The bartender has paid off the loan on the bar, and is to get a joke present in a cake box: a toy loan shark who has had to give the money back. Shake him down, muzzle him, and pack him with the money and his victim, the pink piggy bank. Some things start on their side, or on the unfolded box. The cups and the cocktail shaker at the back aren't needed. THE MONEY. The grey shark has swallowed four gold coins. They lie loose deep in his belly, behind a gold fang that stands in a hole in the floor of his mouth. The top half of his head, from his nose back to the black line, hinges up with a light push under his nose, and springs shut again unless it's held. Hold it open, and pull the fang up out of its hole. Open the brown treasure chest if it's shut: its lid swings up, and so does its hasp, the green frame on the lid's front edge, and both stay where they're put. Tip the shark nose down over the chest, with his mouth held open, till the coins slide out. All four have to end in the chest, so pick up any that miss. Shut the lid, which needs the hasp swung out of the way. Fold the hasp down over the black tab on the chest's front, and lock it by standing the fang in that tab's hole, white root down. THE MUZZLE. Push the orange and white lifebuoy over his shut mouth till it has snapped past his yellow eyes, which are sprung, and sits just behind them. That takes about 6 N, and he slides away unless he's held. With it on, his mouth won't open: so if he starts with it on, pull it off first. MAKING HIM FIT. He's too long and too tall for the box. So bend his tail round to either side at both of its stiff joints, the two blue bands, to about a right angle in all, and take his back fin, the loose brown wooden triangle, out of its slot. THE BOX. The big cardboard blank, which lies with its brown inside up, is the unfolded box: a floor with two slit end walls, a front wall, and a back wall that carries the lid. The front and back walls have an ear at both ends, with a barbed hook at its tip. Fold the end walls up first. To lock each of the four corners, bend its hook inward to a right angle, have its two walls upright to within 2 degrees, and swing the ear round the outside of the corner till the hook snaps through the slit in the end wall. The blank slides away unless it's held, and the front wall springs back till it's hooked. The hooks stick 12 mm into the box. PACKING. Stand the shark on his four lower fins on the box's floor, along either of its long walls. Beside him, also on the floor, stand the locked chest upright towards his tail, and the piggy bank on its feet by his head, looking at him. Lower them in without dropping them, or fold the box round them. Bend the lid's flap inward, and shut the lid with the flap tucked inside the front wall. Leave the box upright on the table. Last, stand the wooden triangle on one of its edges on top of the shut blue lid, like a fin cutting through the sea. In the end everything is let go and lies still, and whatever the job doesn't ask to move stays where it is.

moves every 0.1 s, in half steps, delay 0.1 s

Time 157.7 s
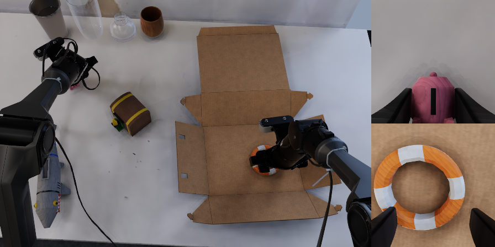C564 R560711320498600502599502516069 L417708386468586539578501562039

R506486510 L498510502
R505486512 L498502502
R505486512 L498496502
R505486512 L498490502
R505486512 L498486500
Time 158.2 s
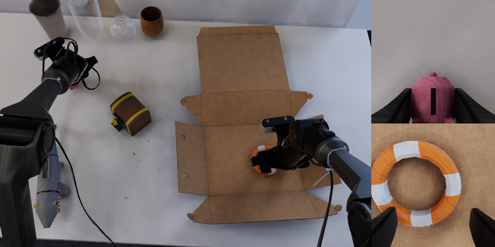C564 R561710320499600502599501516069 L417708387468586539579501562039

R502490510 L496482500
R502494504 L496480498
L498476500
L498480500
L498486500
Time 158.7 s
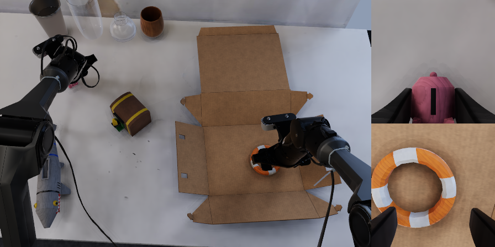C564 R561709321499600504599500516069 L416706387468587538579502561039

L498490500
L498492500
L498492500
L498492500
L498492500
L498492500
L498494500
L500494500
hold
